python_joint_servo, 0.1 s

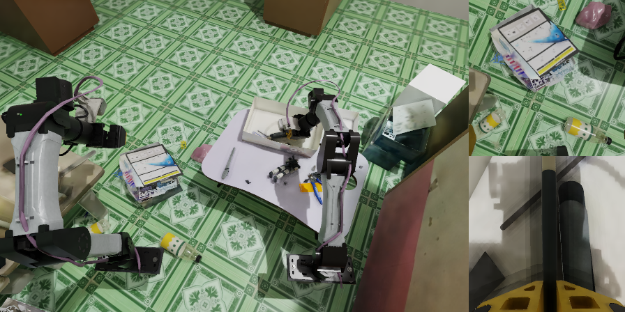R joints -1 149 132 -68 -28 -104, 519 -242 26, 8 47 -88, 96 20 19, 7. L joints 12 77 97 -83 6 11, 274 351 310, 45 -2 -89, -2 -100 1, 94. Camera -127 -47 896, 52 3 -85, 5 -100 -1
right.servo_j([-0.015, 2.609, 2.305, -1.183, -0.494, -1.819])
right.gripper.move(0.007)
left.servo_j([0.214, 1.345, 1.686, -1.457, 0.109, 0.200])
left.gripper.move(0.094)

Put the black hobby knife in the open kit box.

right.servo_j([-0.016, 2.603, 2.294, -1.176, -0.491, -1.810])
right.gripper.move(0.000)
